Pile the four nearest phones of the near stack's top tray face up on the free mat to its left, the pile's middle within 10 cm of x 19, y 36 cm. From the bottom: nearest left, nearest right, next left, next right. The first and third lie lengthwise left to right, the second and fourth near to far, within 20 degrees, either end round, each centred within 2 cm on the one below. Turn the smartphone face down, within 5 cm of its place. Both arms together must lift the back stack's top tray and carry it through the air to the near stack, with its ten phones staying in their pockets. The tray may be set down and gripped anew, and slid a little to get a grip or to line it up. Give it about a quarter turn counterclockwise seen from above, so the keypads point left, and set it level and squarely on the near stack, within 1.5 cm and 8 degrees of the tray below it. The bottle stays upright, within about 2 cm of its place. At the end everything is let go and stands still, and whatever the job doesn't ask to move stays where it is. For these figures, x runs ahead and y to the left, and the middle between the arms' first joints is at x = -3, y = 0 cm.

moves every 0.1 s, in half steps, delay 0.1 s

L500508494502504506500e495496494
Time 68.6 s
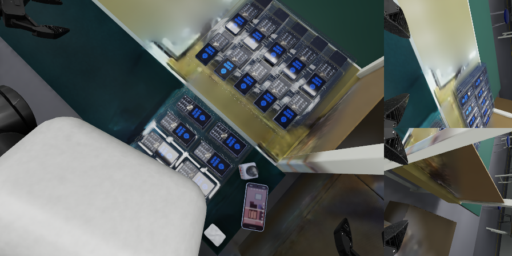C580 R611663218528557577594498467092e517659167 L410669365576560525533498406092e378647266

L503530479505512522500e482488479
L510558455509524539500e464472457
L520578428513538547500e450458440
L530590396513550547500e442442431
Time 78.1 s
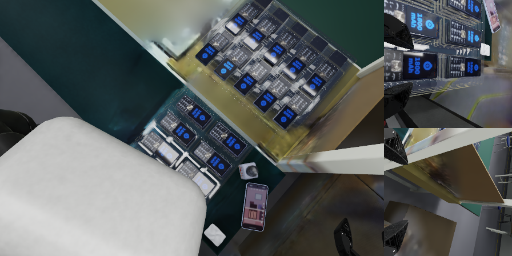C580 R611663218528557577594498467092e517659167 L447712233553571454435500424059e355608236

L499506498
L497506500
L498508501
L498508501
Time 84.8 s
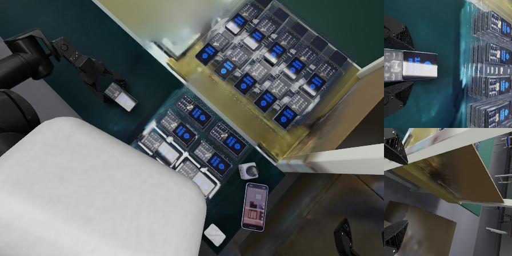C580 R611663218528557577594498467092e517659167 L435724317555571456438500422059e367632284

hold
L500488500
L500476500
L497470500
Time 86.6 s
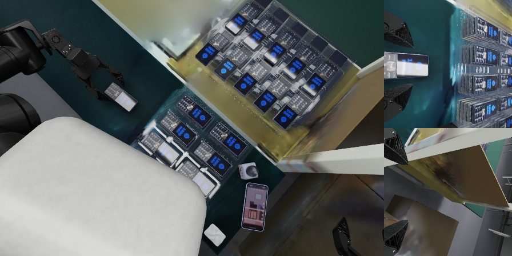C580 R611665220529563572596485474092e517656161 L435713317555571456438500422064e362625282

R392598570452434465500e489436363
R327620583463422474500e493418365
R275628571477422491500e501408379
R249616546488430505500e507410403
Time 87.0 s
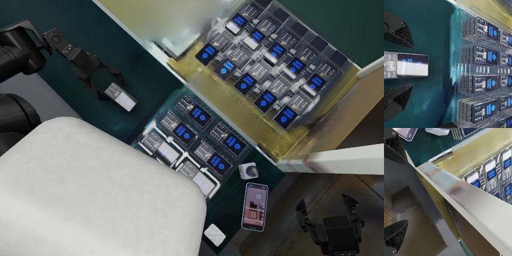C580 R588683235516575564588460525092e516644137 L435713317555571456438500422064e362625282

R271588520495446512500e509424430
R341552500497466513500e508450460
R431522495498486507500e504478483
R483506496
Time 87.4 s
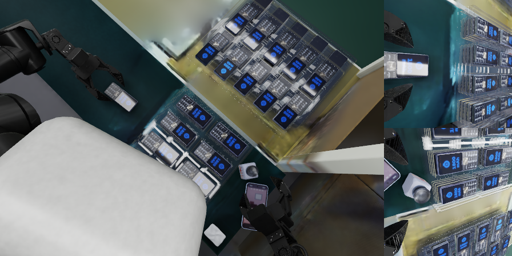C580 R551697240491577563577466553092e517631124 L435713317555571456438500422064e362625282

hold
hold
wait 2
R469516494500494503500e502490493
R386548476499480514500e509464477
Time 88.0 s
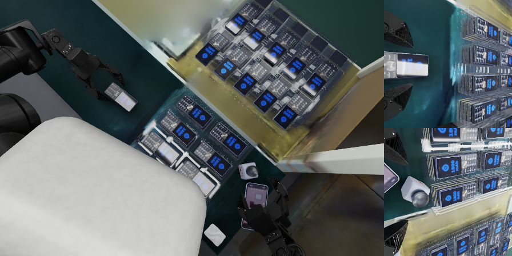C580 R549698239490577563577466554092e518629122 L435713317555571456438500422064e362625282

R277576439494468531500e516434460
R196574392493464548500e525412455
R296540418494478534500e517444473
R303514402491482536500e520446480
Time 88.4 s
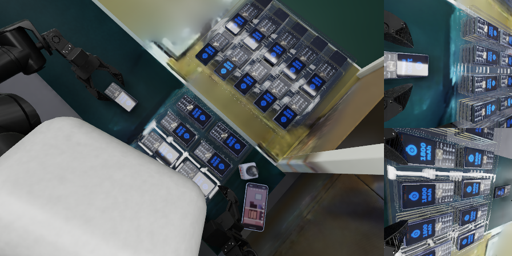C580 R508709228463573558570481569092e522618116 L435713317555571456438500422064e362625282

R288482393496486542500e530440483
R309478394492488540500e522448486
R419490448494494518500e509478495
R483498489
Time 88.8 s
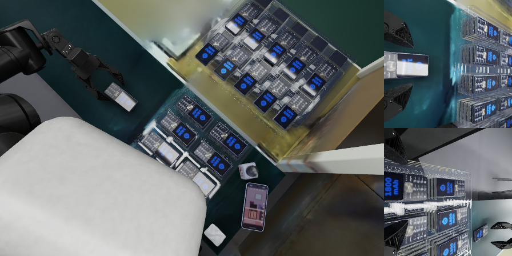C580 R474707211442563551566499575092e525609113 L435713317555571456438500422064e362625282

hold
hold
hold
R500500500500500500466
R500500500500500500466
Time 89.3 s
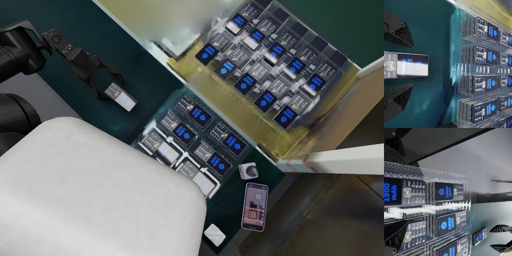C580 R473707210441563551566500575090e526609113 L435713317555571456438500422064e362625282

R500510500500500500472
R499518498500500500487
R502522499
R500518500
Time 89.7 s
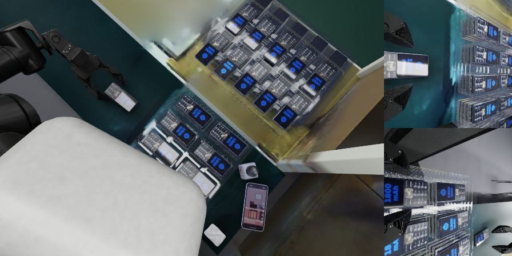C580 R473709209441563551565501576059e525610114 L435713317555571456438500422064e362625282

R501516502
R500514503
R503508503
R504504505
